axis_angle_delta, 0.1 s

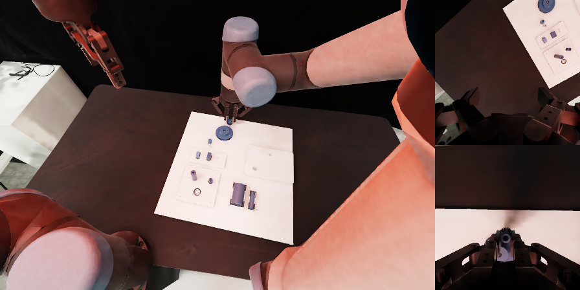R 440 -18 54, 0 0 -100, -16 -99 0, 14. L 332 248 309, 2 1 -100, -67 -74 -2, 85. Camera 26 23 548, 52 0 -85, 3 -100 2

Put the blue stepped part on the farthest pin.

right position: -0.1 0.0 -0.5; rotation: -0.05 0.82 0.57 0.2; gripper: 0.0
left position: 0.0 0.0 0.0
